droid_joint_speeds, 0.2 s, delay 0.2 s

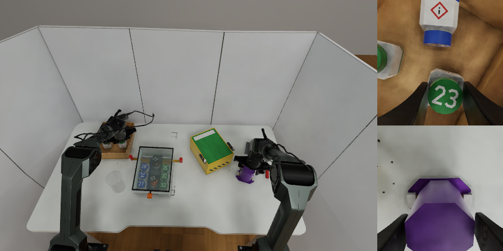R joints -5 110 -65 -3 44 16, 358 -341 72, 7 -3 -100, -32 -95 1, 65. L joints -4 138 -104 19 45 -47, 536 303 54, 32 19 -93, 49 -87 0, 34. Camera -103 -45 923, 65 -1 -76, 1 -100 2

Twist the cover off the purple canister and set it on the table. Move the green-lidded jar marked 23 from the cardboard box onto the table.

[-0.01, 0.02, 0.00, -0.02, 0.00, 0.01, 0.84, 0.00, 0.00, 0.00, 0.01, 0.00, -0.01, 1.00]
